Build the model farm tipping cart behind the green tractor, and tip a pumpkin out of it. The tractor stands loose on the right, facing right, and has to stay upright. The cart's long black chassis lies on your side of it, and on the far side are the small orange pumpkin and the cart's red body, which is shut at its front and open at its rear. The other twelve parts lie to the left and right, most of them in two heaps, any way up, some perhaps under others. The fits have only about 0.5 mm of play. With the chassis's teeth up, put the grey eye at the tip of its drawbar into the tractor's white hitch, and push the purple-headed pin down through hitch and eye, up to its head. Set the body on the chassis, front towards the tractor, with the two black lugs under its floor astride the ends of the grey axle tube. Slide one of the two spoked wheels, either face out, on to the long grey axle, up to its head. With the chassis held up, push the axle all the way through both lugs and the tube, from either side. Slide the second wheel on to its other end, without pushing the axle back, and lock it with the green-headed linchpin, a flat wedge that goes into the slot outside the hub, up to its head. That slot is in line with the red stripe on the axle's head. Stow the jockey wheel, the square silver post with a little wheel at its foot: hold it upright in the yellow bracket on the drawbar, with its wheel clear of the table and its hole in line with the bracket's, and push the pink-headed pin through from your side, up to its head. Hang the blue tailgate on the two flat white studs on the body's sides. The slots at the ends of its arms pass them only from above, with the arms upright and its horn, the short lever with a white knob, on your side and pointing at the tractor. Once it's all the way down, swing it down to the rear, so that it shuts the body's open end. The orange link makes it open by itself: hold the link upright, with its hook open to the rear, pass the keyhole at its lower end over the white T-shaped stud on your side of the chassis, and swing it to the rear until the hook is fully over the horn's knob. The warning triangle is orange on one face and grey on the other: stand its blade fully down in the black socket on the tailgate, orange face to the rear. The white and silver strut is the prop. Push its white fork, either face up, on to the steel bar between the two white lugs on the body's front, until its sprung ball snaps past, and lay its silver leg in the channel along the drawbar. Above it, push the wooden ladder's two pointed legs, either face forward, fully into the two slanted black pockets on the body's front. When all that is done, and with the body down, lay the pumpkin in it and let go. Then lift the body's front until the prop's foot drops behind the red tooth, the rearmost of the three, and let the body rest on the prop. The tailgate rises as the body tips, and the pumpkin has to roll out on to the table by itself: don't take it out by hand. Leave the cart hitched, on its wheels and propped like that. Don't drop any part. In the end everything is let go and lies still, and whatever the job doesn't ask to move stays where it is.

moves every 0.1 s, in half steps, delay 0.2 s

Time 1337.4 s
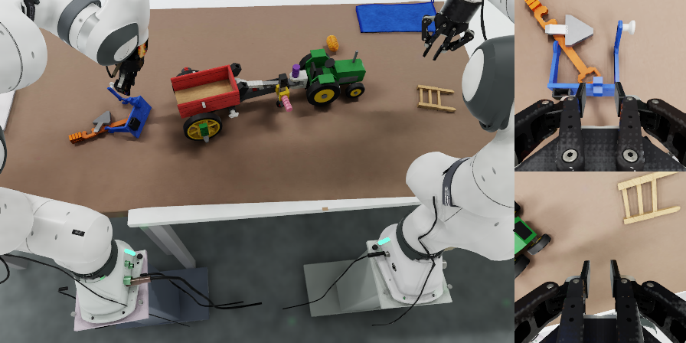C563 R624682431489598486591504459025e599586329 L410696415468595506520501598035e398587306

R566604502496474496500
R556596502496478496500
R548590501494480496500
R540582503494482498500
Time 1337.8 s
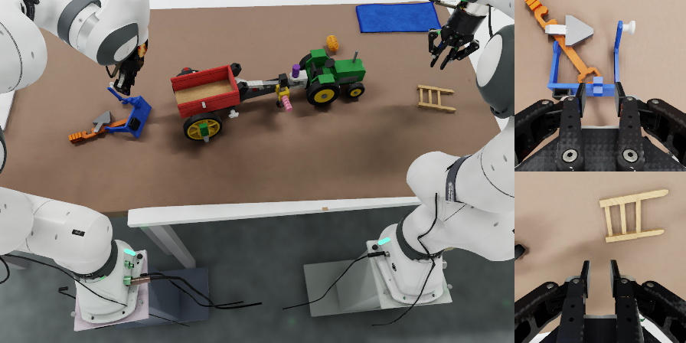C563 R633694432492599485595503468025e605587333 L410696415468595506520501598035e398587306

R534570502496482498500
R530564502496484498500
R526558502496486498500
R524552500496488498500
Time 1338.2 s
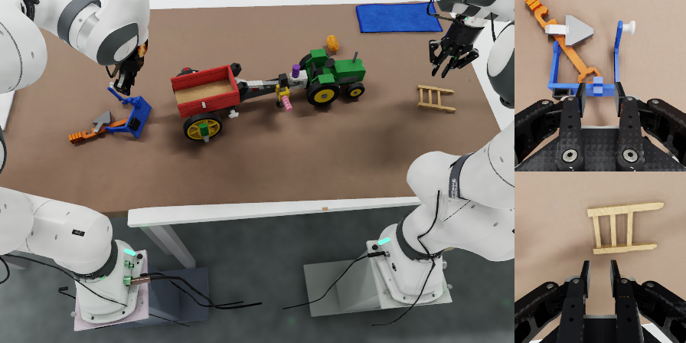C563 R636700432494599484596502473025e610587336 L410696415468595506520501598035e398587306

R518544501498490498500
R518542499498490498500
R518542499496490498500
R518544499496490498500
